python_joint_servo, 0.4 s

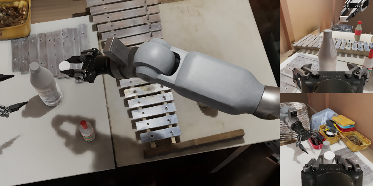R joints 11 70 -56 78 72 -28 -11, 613 186 278, 35 78 -52, 91 -41 0, 31. L joints 7 -37 47 -33 -65 -18 79, 616 342 171, 35 -86 -38, -93 -38 0, 101. Camera 154 48 1153, 37 -6 -93, -16 -99 0
right.servo_j([0.188, 1.230, -0.983, 1.360, 1.258, -0.495, -0.191])
right.gripper.move(0.031)
left.servo_j([0.124, -0.651, 0.827, -0.574, -1.135, -0.307, 1.382])
left.gripper.move(0.101)

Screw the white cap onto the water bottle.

right.servo_j([0.236, 1.273, -1.047, 1.308, 1.301, -0.453, -0.214])
right.gripper.move(0.000)
